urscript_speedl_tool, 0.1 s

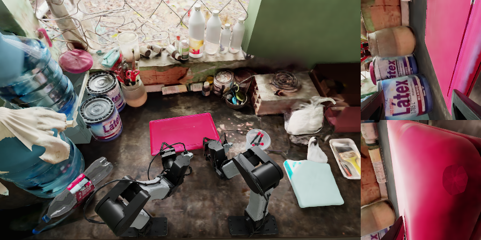R 106 934 505, -24 45 86, 9 89 -45, 31. L -94 863 427, -31 30 90, 7 95 -29, 65. Camera 984, -2 82 57, 100 3 0

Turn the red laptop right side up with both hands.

speedl(in_tool([-0.005, -0.050, -0.001, 0.12, 0.01, -0.01]), a=5) # right
rq_move(255) # right
speedl(in_tool([-0.035, -0.004, 0.008, 0.00, 0.00, 0.00]), a=5) # left
rq_move(86) # left
